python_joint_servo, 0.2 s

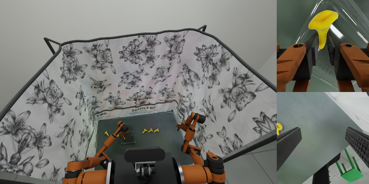R joints 132 -84 -72 -105 -14 147 16, 374 -400 220, -2 1 -100, -71 -71 0, 73. L joints -106 -97 133 -91 -6 107 -88, 437 186 40, 1 0 -100, 69 -72 0, 14. Camera -83 17 1347, 67 -1 -74, -5 -100 -2
right.servo_j([2.302, -1.473, -1.259, -1.837, -0.243, 2.567, 0.284])
right.gripper.move(0.073)
left.servo_j([-1.843, -1.690, 2.315, -1.593, -0.099, 1.868, -1.540])
left.gripper.move(0.014)

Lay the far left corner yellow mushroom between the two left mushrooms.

left.servo_j([-1.871, -1.691, 2.301, -1.650, -0.120, 1.941, -1.541])
left.gripper.move(0.010)
